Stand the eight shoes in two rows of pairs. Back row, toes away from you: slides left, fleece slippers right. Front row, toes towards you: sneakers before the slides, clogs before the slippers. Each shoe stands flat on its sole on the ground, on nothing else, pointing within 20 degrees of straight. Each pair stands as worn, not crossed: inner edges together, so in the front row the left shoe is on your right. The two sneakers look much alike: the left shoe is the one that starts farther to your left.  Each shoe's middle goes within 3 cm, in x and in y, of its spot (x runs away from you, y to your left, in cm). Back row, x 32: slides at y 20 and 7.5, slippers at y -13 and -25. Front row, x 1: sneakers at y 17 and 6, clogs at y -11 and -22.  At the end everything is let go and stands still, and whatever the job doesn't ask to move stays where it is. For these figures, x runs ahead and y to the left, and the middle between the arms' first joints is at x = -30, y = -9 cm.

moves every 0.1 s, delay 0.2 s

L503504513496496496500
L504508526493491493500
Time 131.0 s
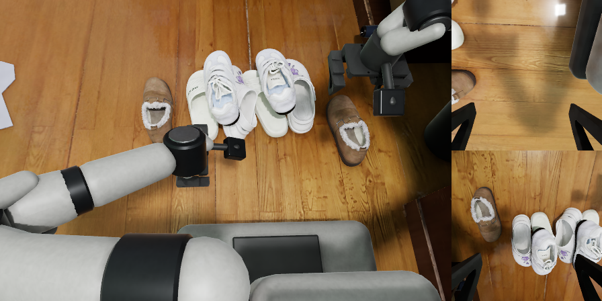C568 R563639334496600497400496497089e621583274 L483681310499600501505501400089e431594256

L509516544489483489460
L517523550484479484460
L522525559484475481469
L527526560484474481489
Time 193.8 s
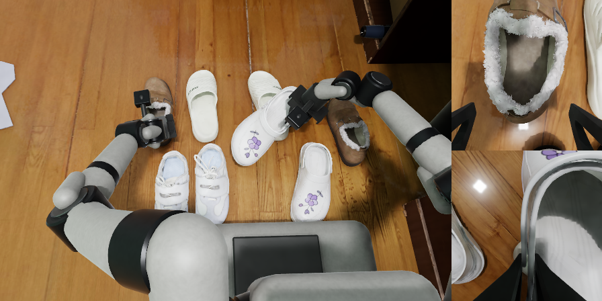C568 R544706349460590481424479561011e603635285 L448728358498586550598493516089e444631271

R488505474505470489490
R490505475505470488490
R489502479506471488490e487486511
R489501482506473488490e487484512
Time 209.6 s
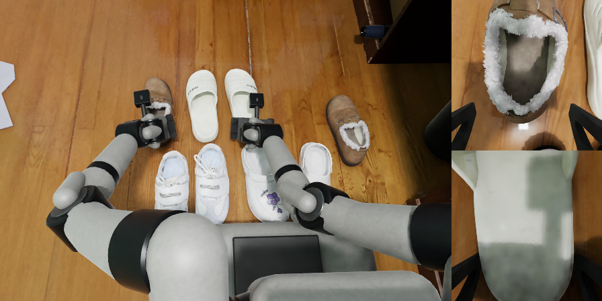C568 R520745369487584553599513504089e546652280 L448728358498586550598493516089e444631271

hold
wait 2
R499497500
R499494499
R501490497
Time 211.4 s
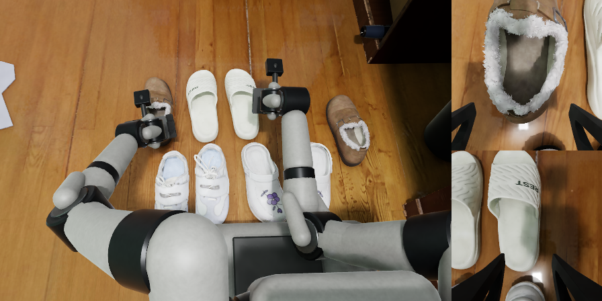C568 R529709372485585551599514506045e545660269 L448728358498586550598493516089e444631271

R504498501
R504498501
R504498502
R504498502
R504498501
R503498501
hold
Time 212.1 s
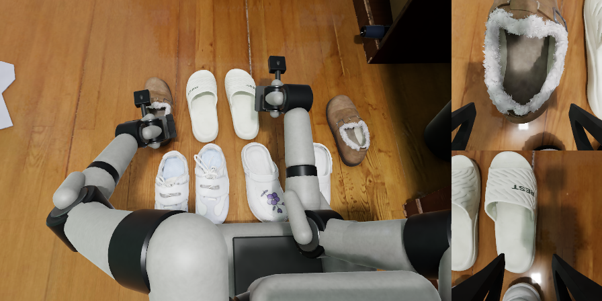C568 R530708373486584552599514505045e546660270 L448728358498586550598493516089e444631271

hold
R502501500e500500499
R505504500e501501499
R511507500e503502500
R519510500499499499500e505502500
R525512499498498498500e507502500
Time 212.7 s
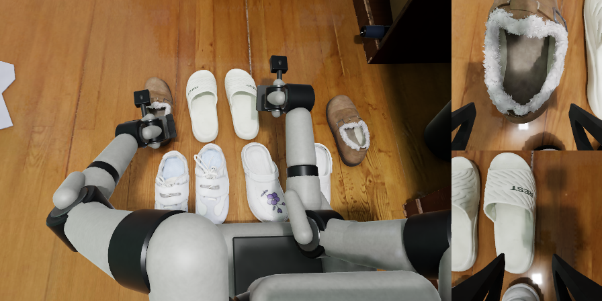C568 R532709373485584551599515505045e547661270 L448728358498586550598493516089e444631271

R529511500499497498500e508502501
R532513497498497498500e509503501
R538514495496498498500e510503501
R540513493496498499500e511502502
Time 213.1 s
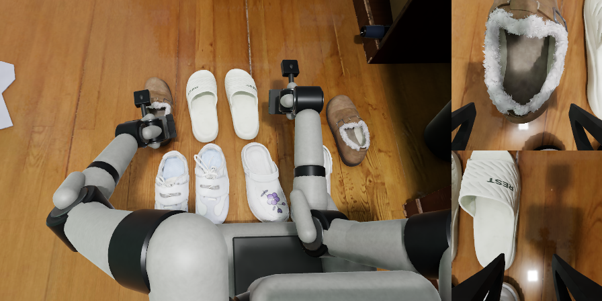C568 R543715373484586549599513509045e550661270 L448728358498586550598493516089e444631271

R541512491495498499500e511502501
R543511488494499499500e512503501
R544509486494500499500e512502501
R543507485494500500500e512502501
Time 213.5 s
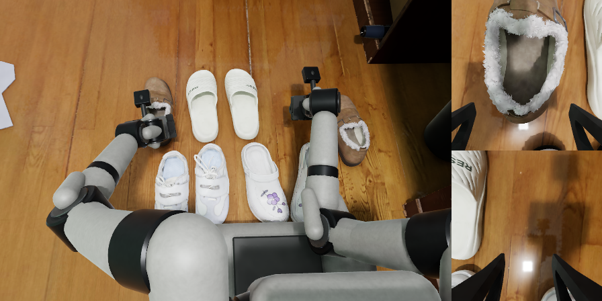C568 R561720369484590541599513510045e554663270 L448728358498586550598493516089e444631271

R543504483494500500500e512502501
R542501482494501500500e512501501
R537499483494502501500e511501501
R534498483494502501500e510500501
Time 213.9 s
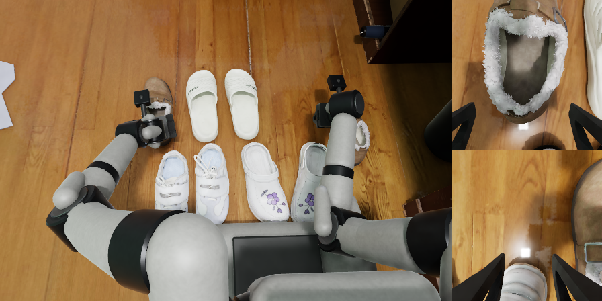C568 R578723362483593533599515508045e559663271 L448728358498586550598493516089e444631271

R530496484495502501500e509500501
R524497486496502501500e508501500
R520497489497502501500e507501500
R515496492498501500500e505500501
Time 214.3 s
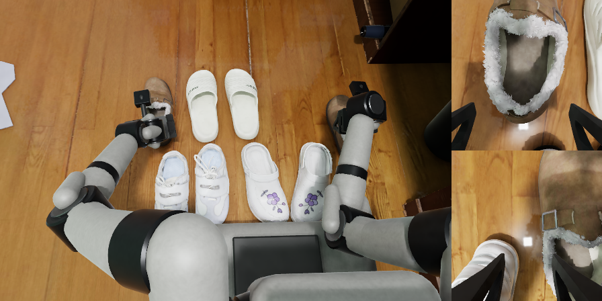C568 R591722356482595526598517504045e562663271 L448728358498586550598493516089e444631271

R509497495e503500500
R503498499e501500501
hold
hold
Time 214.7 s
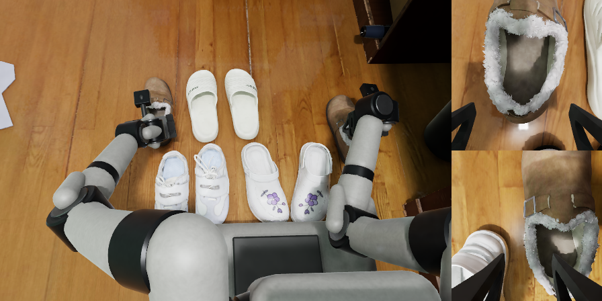C568 R595721354482595525598518502045e564664271 L448728358498586550598493516089e444631271

hold
hold
L500507502
L500515505500501500500
L501521507
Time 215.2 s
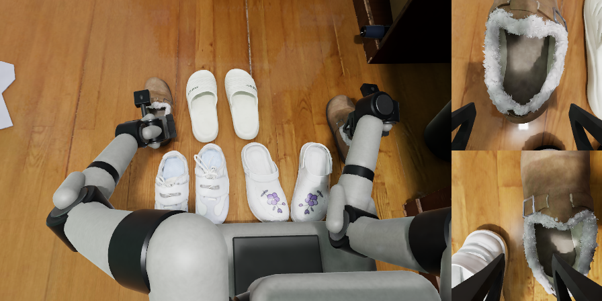C568 R595721354483595525598517502045e564664271 L448728359498586550598493516089e445632272

L503524508
L505522508
L507520505
L505515503
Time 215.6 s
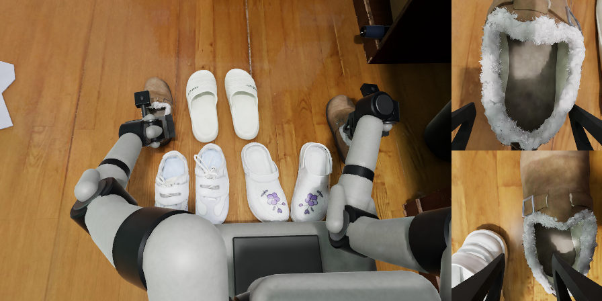C568 R595721354483595525598517502045e564664271 L446735362498586551598493516089e452635276

L503511502
L502506501
L502503500e505498504
L501501501500501500460e503498503
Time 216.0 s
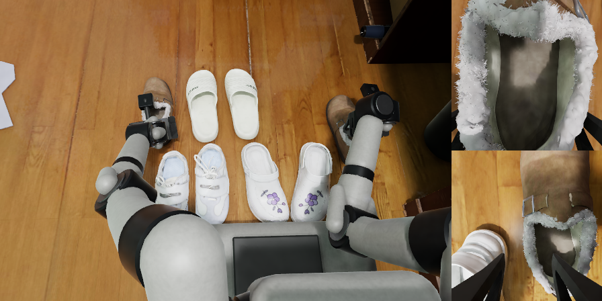C568 R595721354483595525598517502045e564664271 L448741364498586551598493516089e459638280

L500500500500500500460
L500499501501500500460
L498500499500500500460
L499499501501500500460
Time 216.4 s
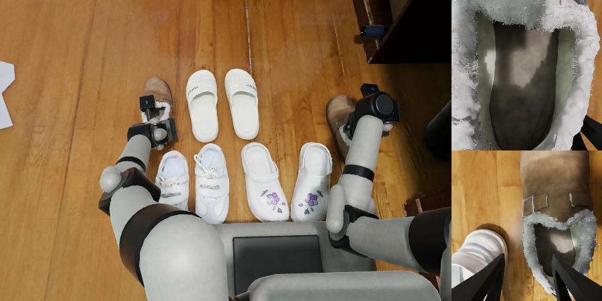C568 R595721354483595525598517502045e564664271 L448742363499587550599492515080e460638281

hold
hold
hold
hold
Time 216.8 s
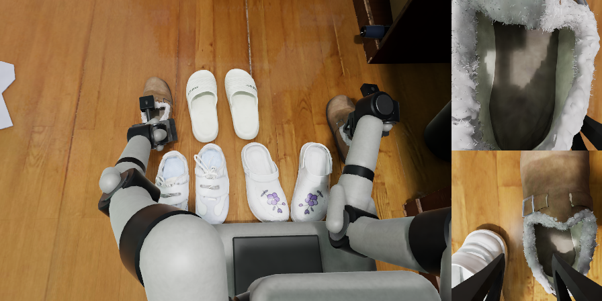C568 R595721354483595525598517502045e564664271 L448742363499586550599492515080e459638280

L500487503
L500475505
L500455510504503496490
L501439514508506491490
L515439511510510488490
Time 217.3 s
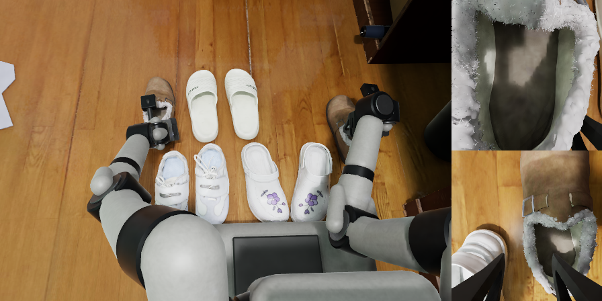C568 R595721354483595525598517502045e564664271 L451735363504586551598488513080e452634277

L532447506511513486490
L552462503508514486490
L562471503506514487490
L566478506505512490490
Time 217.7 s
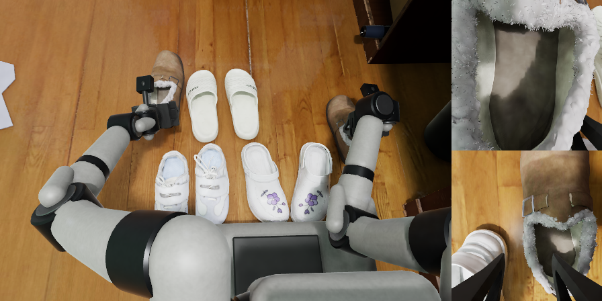C568 R595721354483595525598517502045e564664271 L463715366527576559595470495080e442626271

L568483508504510491490
L572492507504507493490
L575499505503506494490
L574508501502504496490
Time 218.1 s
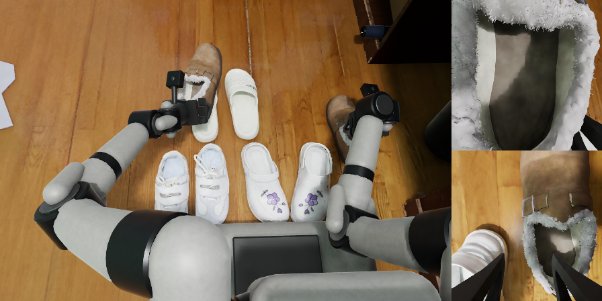C568 R595721354483595525598517502045e564664271 L488710368544568558589459481079e445628273

L571514499502503497490
L569519496502501498490
L567523494501499500490
L569524493501498501490
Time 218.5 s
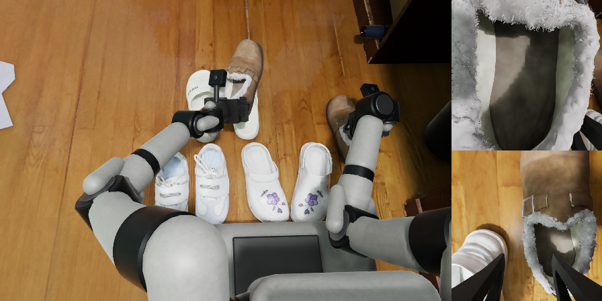C568 R595721354483595525598517502045e564664271 L513712369549564559586456476079e455636277

L571523493502497501490
L568522493502496501490
L567520493502495501490
L553514496502495501490
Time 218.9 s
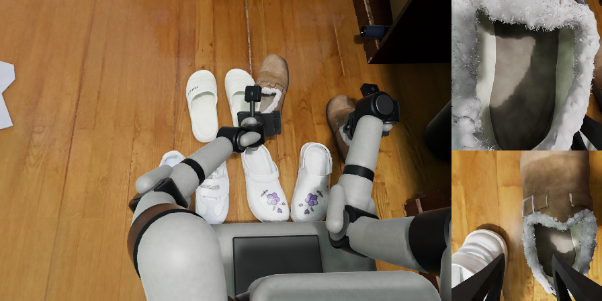C568 R595721354483595525598517502045e564664271 L540727366543566562590460481079e476647280

L543507497501496501490e546498505
L523500501e525495505
L512494503
L505494504
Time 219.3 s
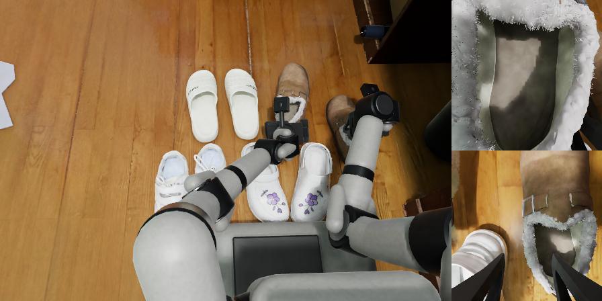C568 R595721354483595525598517502045e564664271 L555733364538567564591461487079e492650281

L502495504
L501496504
L501496504
L501496503
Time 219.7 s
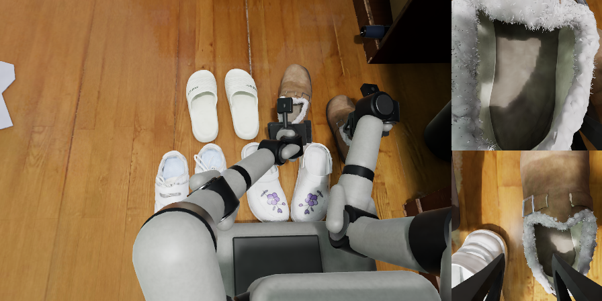C568 R595721354483595525598517502045e564664271 L556733364537567564591462487079e494649282

L502497502
L502498501
L502499500
hold
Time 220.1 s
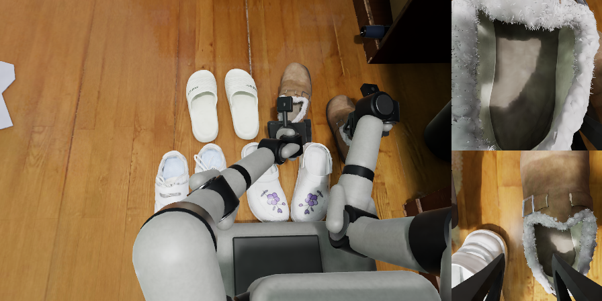C568 R595721354483595525598517502045e564664271 L556732364537566565592462486079e494649282

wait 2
L500504500499500499490
L501509500
L503514499498501499490
L505516497497501498490
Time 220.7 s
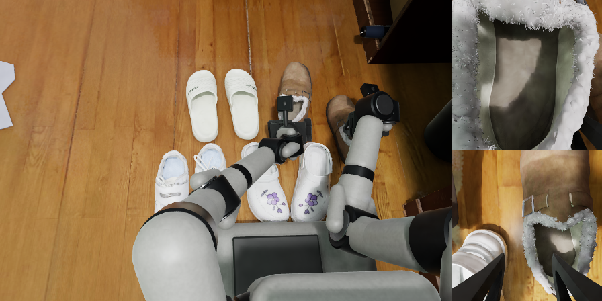C568 R595721354483595525598517502045e564664271 L556732365537566565592462487079e495649282

L505513496497501498490
L505510496498500498490
L507507497498501498490e517490506
L507506497e516491505
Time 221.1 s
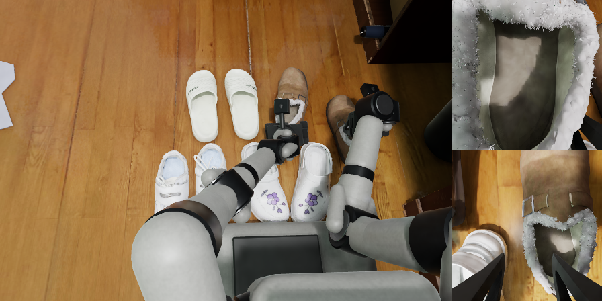C568 R595721354483595525598517502045e564664271 L555739365537569563592462488079e501646285

L508503498
L504505496
L504503495
L505502495
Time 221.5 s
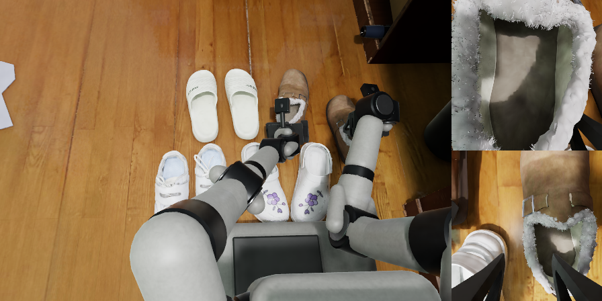C568 R595721354483595525598517502045e564664271 L555739366537569562592462488079e505644286

L503503496499500498514
L501505495498500499511
L501502497499500499510
L501502498
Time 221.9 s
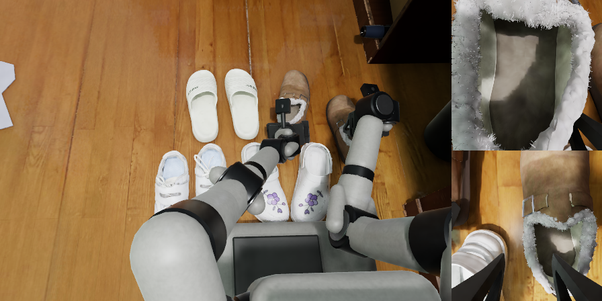C568 R595721354483595525598517502045e564664271 L556739366538568562591460488086e505644286

L499503498
L499503498
L499502499
hold
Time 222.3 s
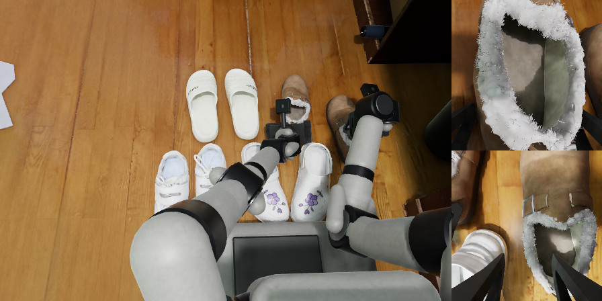C568 R595721354483595525598517502045e564664271 L557739366539568562591460488088e505644286

hold
hold
hold
Le493510494
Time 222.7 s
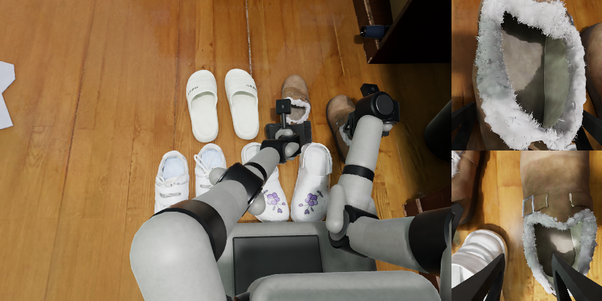C568 R595721354483595525598517502045e564664271 L557739366539568562591460488088e505645285

Le487521486
L497501499e488527480
L495504497e493529476
L495506495e501530472
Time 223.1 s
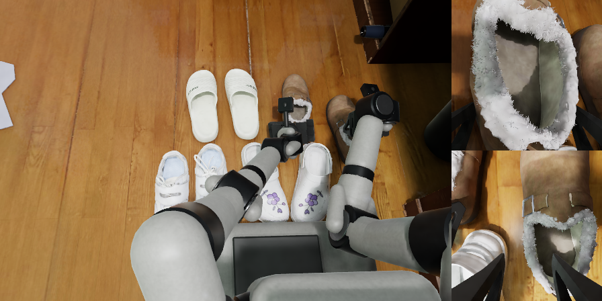C568 R595721354483595525598517502045e564664271 L559738367541567563590458487088e503650282

L494506495
L494504496
L491500503
L492501502
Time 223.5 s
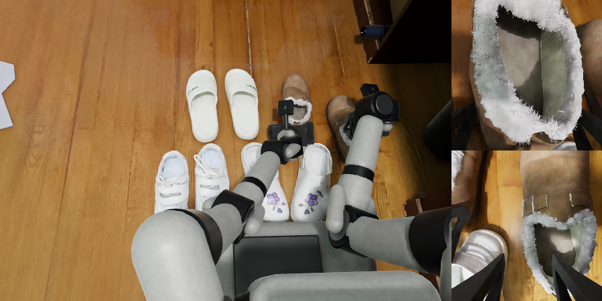C568 R595721354483595525598517502045e564664271 L559739365541567562590458487088e503656276

L493501502
L496500501
L497500502
L498499502
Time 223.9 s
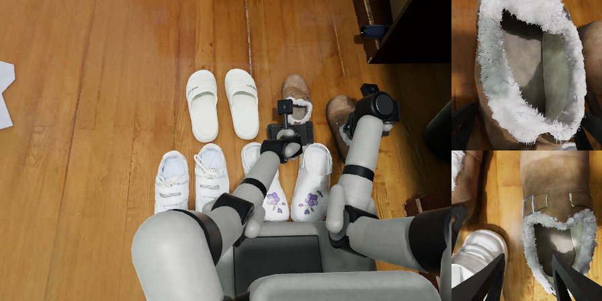C568 R595721354483595525598517502045e564664271 L558739365540568562590458487088e503657275

hold
hold
hold
hold
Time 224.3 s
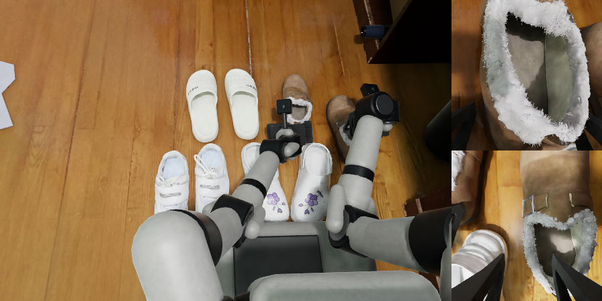C568 R595721354483595525598517502045e564664271 L557739365540568562590459488089e502658274

L499493499
L498487497
L493476494501502498500
L487469490501505496500
L465474492502510494500
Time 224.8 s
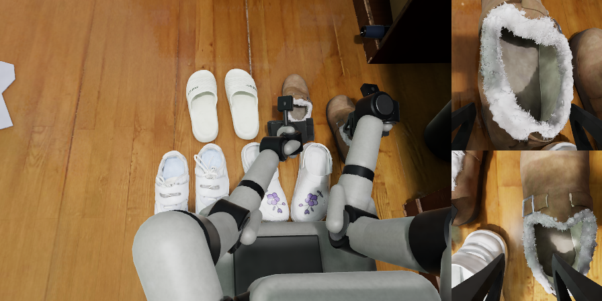C568 R595721354483595525598517502045e564664271 L558732365541566562590458485089e497661271

L447482495502515492500e444506483
L432496500499508501500e453501489
L429503503497500510500
L440507500495495514500
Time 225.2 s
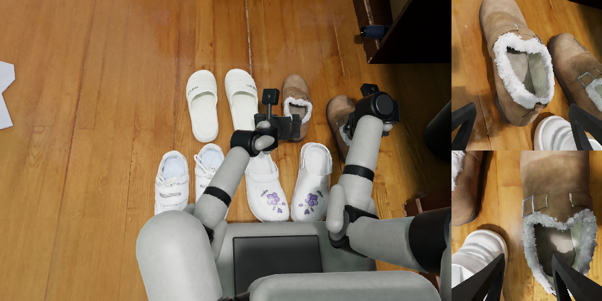C568 R595721354483595525598517502045e564664271 L537723364553562557584454473089e481664264

L437507505495490516500
L435507508495487517500
L435510505495487517500e501503497
L440509503494488517500e508505498
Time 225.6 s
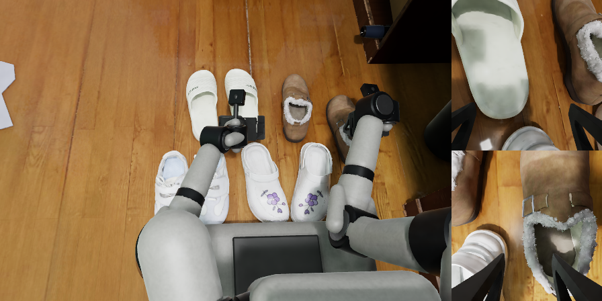C568 R595721354483595525598517502045e564664271 L516727362535575556594468484089e473664262

L444510502494487517500
L464510499495490513500
L470508500496492510500
L486502501498496505500
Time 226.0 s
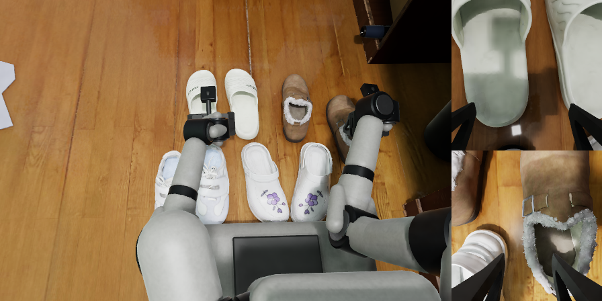C568 R595721354483595525598517502045e564664271 L489731364502585552600495505089e474664263

hold
L503502499
L502502499
L502502499
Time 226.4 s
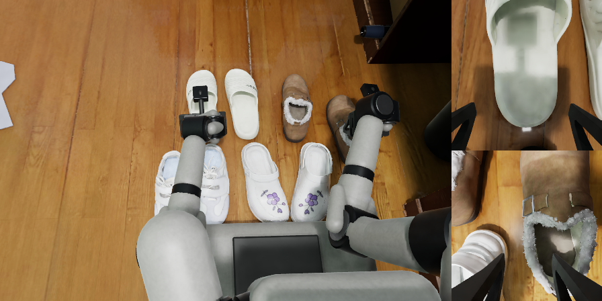C568 R595721354483595525598517502045e564664271 L484731364496586551600499509089e477665264

hold
hold
hold
hold
